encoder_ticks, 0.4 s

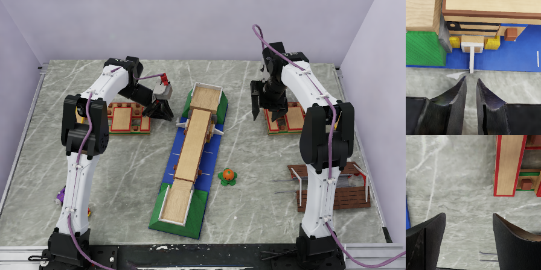R joints 9 123 107 -64 -2 10, 422 -224 95, 17 7 -98, -1 -100 -7, 57. L joints -14 145 123 -73 62 92, 445 75 62, -20 -86 -48, -98 22 1, 11. Camera -189 9 974, 52 -4 -85, -2 -100 3
2148,3451,3261,1316,2021,2165,57,1893,3696,3449,1219,2748,3091,11

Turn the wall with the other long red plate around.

2110,3483,3289,1381,2051,2085,57,1893,3696,3451,1219,2748,3091,11
